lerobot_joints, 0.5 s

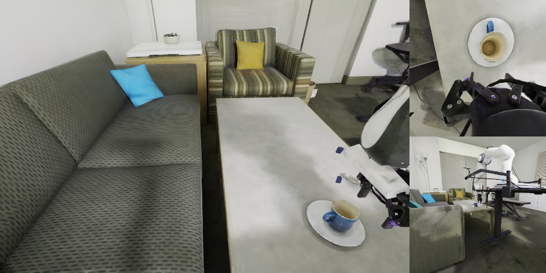R joints 9 73 -4 -102 42 175 67, 508 -5 65, 0 1 -100, 98 -20 0, 88. Camera 274 478 519, 82 -15 -55, -20 -98 -2
{"j1.pos": 9.5, "j2.pos": 73.0, "j3.pos": -3.5, "j4.pos": -102.2, "j5.pos": 41.9, "j6.pos": 175.0, "j7.pos": 66.8, "grip.pos": 99}

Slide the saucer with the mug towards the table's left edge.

{"j1.pos": 9.7, "j2.pos": 84.2, "j3.pos": -4.0, "j4.pos": -89.7, "j5.pos": 40.3, "j6.pos": 173.7, "j7.pos": 68.8, "grip.pos": 100}
